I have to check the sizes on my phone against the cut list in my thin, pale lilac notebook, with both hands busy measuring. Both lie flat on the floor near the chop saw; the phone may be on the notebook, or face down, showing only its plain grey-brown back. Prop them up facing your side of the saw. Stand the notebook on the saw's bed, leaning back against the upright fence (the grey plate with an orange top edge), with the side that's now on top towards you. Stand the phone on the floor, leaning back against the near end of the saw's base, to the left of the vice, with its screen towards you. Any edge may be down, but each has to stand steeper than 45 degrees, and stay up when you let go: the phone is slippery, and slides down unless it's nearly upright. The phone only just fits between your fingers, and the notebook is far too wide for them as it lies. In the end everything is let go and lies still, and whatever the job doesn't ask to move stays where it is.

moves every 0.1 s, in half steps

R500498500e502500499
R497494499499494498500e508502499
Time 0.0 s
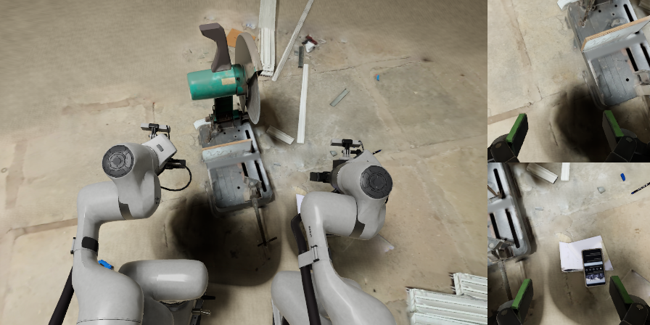C561 R578714356504588547600498495091e554668208 L443713367504588547600499494091e448668217

R496486500501488497500e520504496
R495478498500478496500e534506494
R492466497501468493500e551508491
R494454492500458491500e568512490
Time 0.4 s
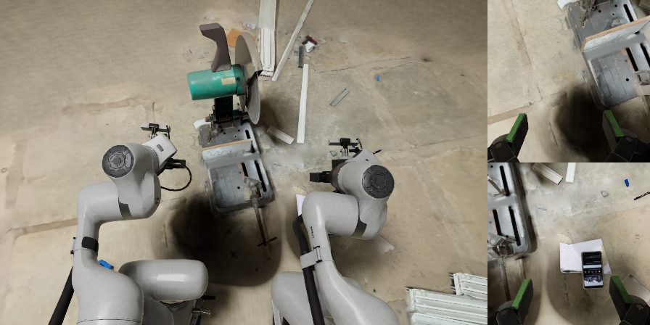C561 R577712356502588548600496504091e557669207 L443713367504588547600499494091e448668217

R494446487500450491500e582516488
R497442484500444489500e594520491
R503442481500438489500e607524495
R509444481501432487500e616526499
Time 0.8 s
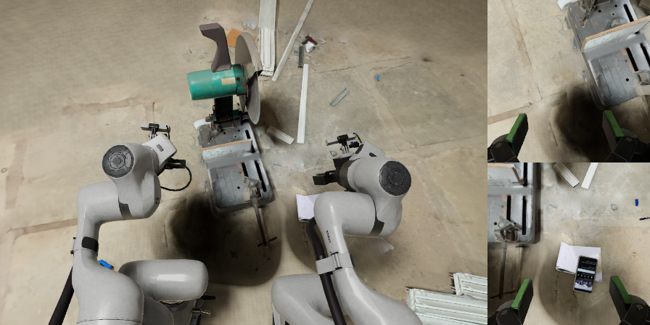C561 R577706355494588548595491530091e568670207 L443713367504588547600499494091e448668217

R516448482501428487500e626528508
R525456482501422487500e632532516
R533464486501420487500e639534528
R541476489501416488500e644538539
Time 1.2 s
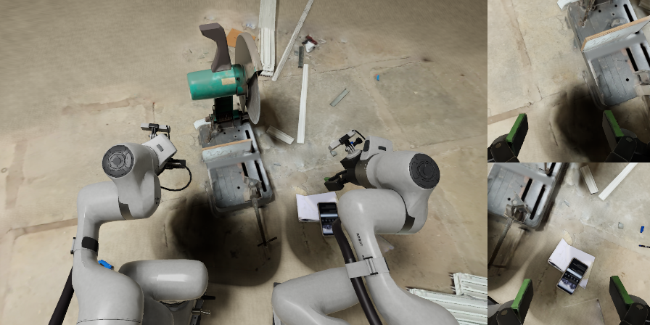C561 R580701354483588544577485562091e585674209 L443713367504588547600499494091e448668217

R548490494501412488500e647542551
R553506501500410489500e649546566
R558522507499408492500e648550579
R559540515498406495500e646554593
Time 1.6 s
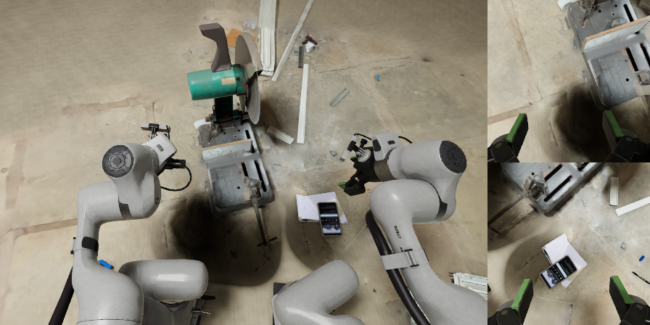C561 R587704354471590533543482588091e604679217 L443713367504588547600499494091e448668217

R560560522497404497500e641558606
R558578527495402498500e633562619
R553596531494402501500e623566630
R547612532491402504500e611568639
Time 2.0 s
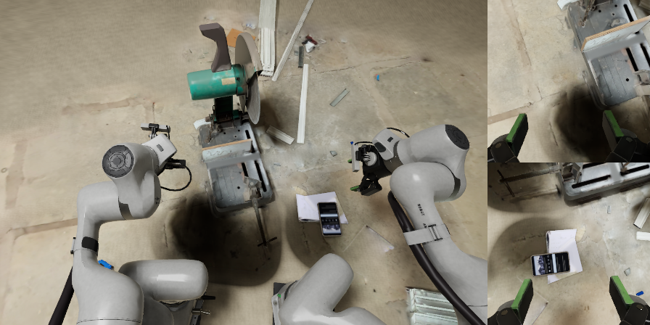C561 R595717357463592513498485599091e621685232 L443713367504588547600499494091e448668217

R539626533488402507500e599572646
R533638531485402511500e587574652
R525646528482402514500e574574658
R519650524479404516500e559574660
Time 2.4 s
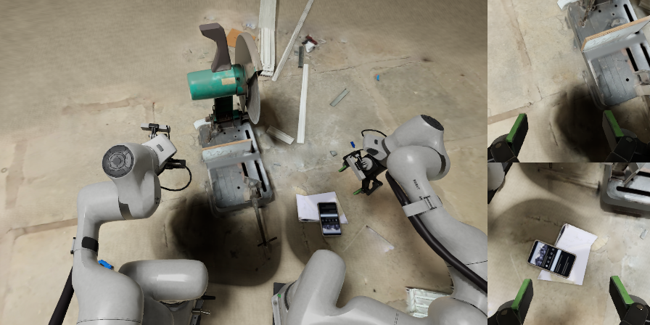C561 R600740360461591486452494588091e632693252 L443713367504588547600499494091e448668217

R514652518476408519500e544574660
R511650510474410520500e531574655
R510644502470414522500e518572650
R509638496468418523500e508570643
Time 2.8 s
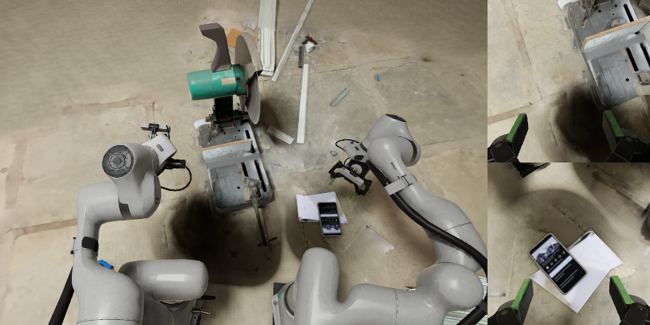C561 R601763360468584457419500559091e637700273 L443713367504588547600499494091e448668217

R509628492466424522500e499568636
R510616489466430522500e490564627
R511604486466436522500e483560616
R513592485467442519500e480554605
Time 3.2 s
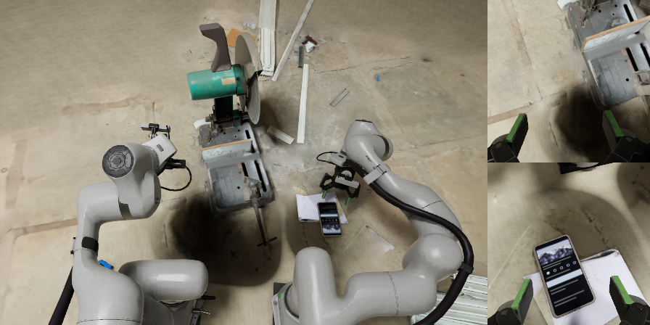C561 R601781357482573434404500527091e636707290 L443713367504588547600499494091e448668217

R517578484469448518500e477550593
R517566484470456516500e476546580
R516552486472462515500e476540570
R516540491475470513500e478534560
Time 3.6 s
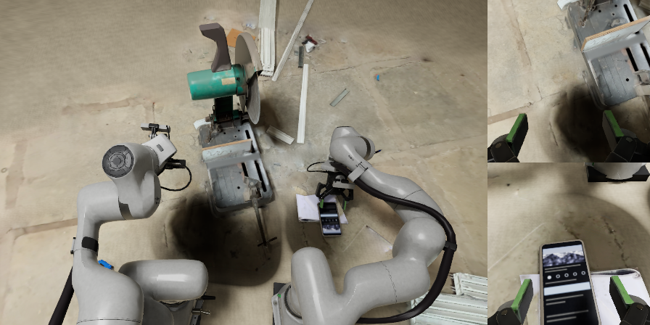C561 R602791353494562422400497505091e633712300 L443713367504588547600499494091e448668217

R515530495479476511500e482530547
R513518501484484509500e485524535
R511510504490490507500e491518524
R509506505493494505500
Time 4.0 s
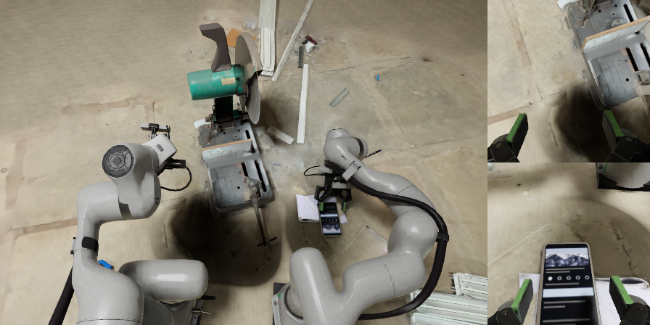C561 R603794352499557418400495498091e631714304 L443713367504588547600499494091e448668217

R509504505495496504500
R509502505495498504500
R508502503495498504500
R504504505
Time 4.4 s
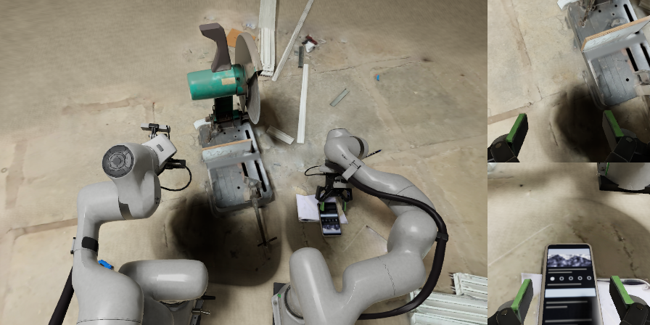C561 R604794352499556417400494497091e631714305 L443713367504588547600499494091e448668217

R502504504
R499504503
hold
hold
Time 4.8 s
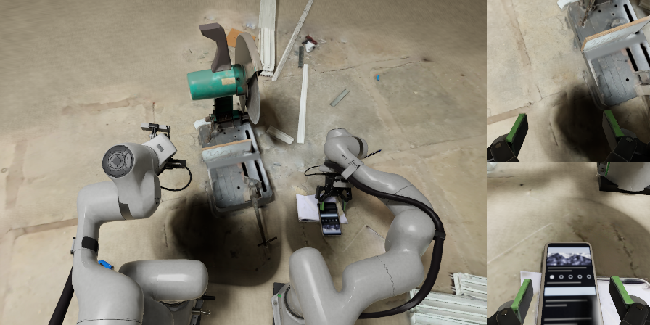C561 R604795353498555417400493497091e631716306 L443713367504588547600499494091e448668217

hold
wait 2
R504514500502500504500
R508528499501500508500
R508534499500500509500
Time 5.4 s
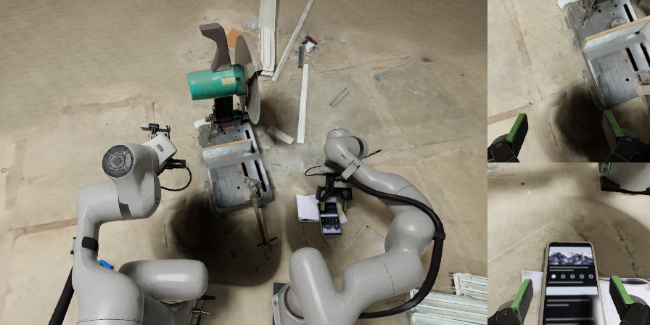C561 R605796353498555416400491496091e631717306 L443713367504588547600499494091e448668217

R504540498501502508500
R498540501501502508500
R493536505503502507500
R492532508504502505500
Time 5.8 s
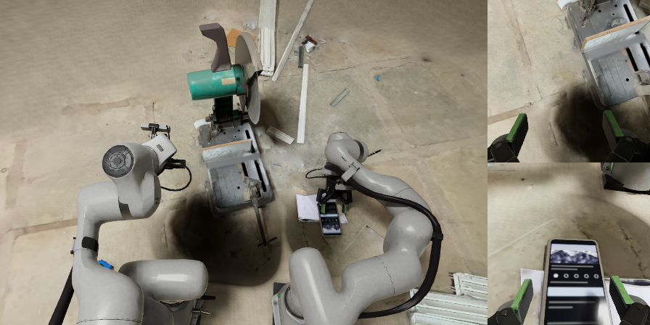C561 R606800351497554416401488496091e631719306 L443713367504588547600499494091e448668217

R492530508504502505500
R493530510505502502500
R493526510505502502500
R491524510505502502500
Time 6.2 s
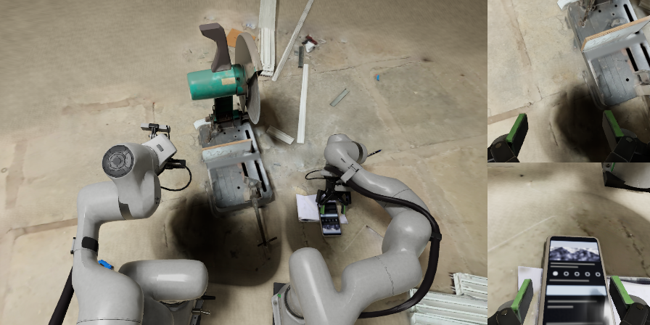C561 R606803351496553415401488496091e631721306 L443713367504588547600499494091e448668217

R491522510505502502500
R491520510505502502500
R491520510505502502500
R491516510505502502500
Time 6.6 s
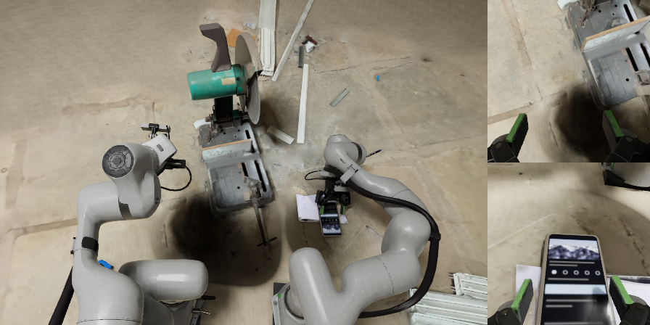C561 R605804351496553415401487496091e631722306 L443713367504588547600499494091e448668217

R493514510505502502500
R494514511504502500500
R494514511504502500500
R495510509
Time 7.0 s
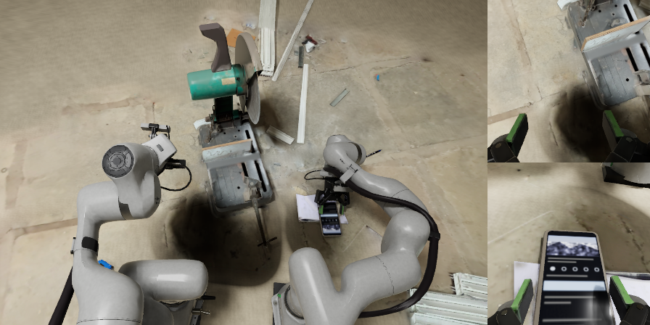C561 R605805352496554416401487497091e631722306 L443713367504588547600499494091e448668217

R498506505
hold
hold
hold
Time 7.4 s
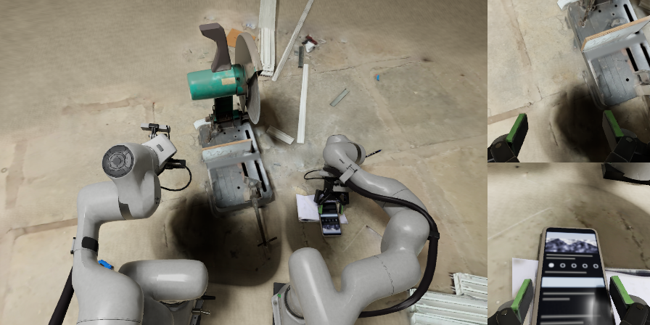C561 R604806353495555417401487497091e630722307 L443713367504588547600499494091e448668217

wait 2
R495500498
R490500498
R486500498
R484500498
R485502496500500496500
R485504496500502491500
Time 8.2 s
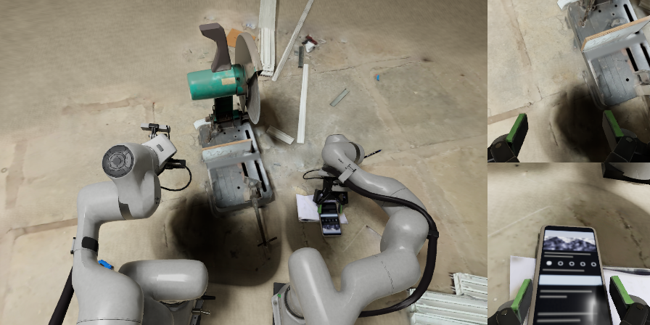C561 R604806353496555417401487496091e630722307 L443713367504588547600499494091e448668217

R486506493500502485500
R486508493502502479500
R488508492502500479500
R488506492502500479500
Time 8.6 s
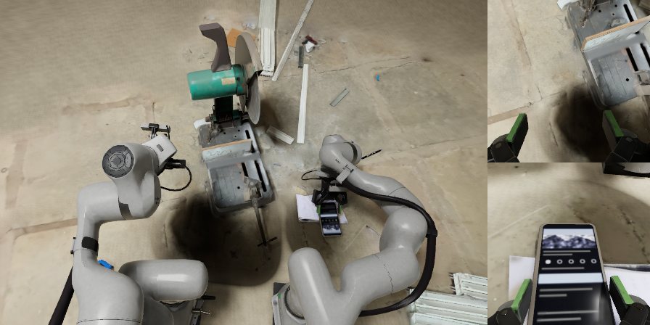C561 R603807353499555417400494497091e629722308 L443713367504588547600499494091e448668217

R490504493502500484500e496476506
R492502492501502488500e497476503
R494500492500502491460
R494498492501502493460
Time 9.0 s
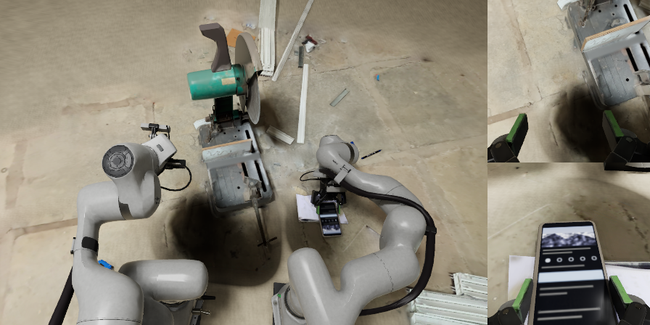C561 R603808354502556417400498496089e629721309 L443713367504588547600499494091e448668217

R494498492502502495460
R493496490500502496460e501484497
R493496490500502496460e501484497
R493496490500502496460
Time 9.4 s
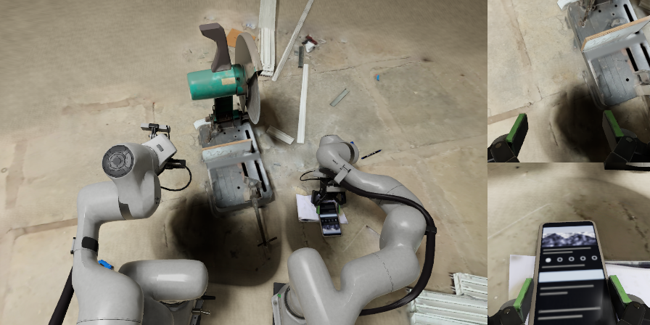C561 R603808354502556417400498496088e629721309 L443713367504588547600499494091e448668217

R493496490
R493496490
R493496490
R493496490
R493486490
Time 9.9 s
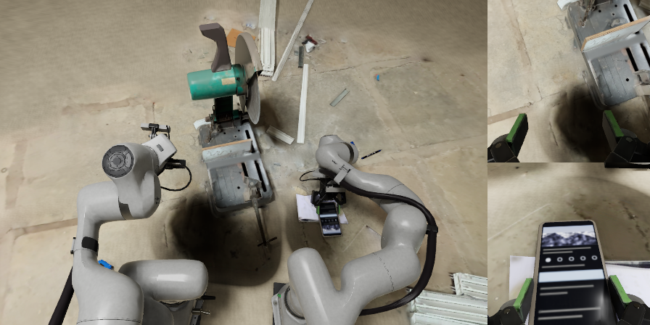C561 R603808353503556418400500496088e629719309 L443713367504588547600499494091e448668217

R494476492
R496448495
R499422498
R504396500
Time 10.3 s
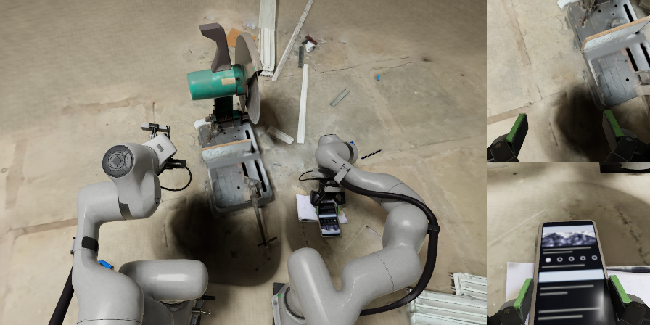C561 R601804353502556417400500497088e629716309 L443713367504588547600499494091e448668217

R508376499
R511398495
R510426493e508490483
R509456492e508506488
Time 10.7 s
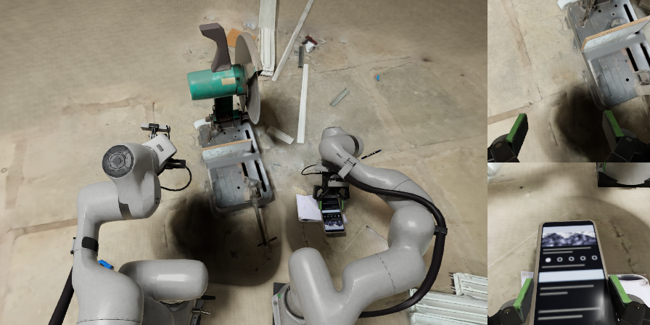C561 R602793353503557418400501497088e629710307 L443713367504588547600499494091e448668217

R505472491
R503480492
R504480494
R503482497
